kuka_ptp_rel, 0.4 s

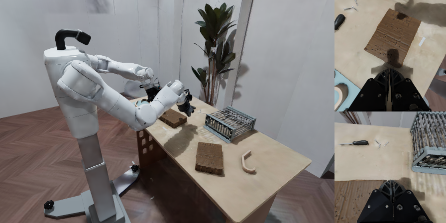R joints -46 -75 48 -68 73 58 -42, 607 -90 69, 52 9 -85, 17 -99 0, 0. L joints 26 -45 -10 -89 -55 59 -17, 481 118 68, 21 -28 -94, -80 -61 1, 0. Camera -51 -930 688, 44 75 -49, 86 -51 0

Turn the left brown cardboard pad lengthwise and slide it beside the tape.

R: PTP_REL {A1 0.37, A2 0.17, A3 -0.60, A4 0.40, A5 0.74, A6 -0.31, A7 -0.09}
L: PTP_REL {A1 -1.66, A2 -0.17, A3 2.33, A4 0.42, A5 -1.71, A6 -0.67, A7 0.45}
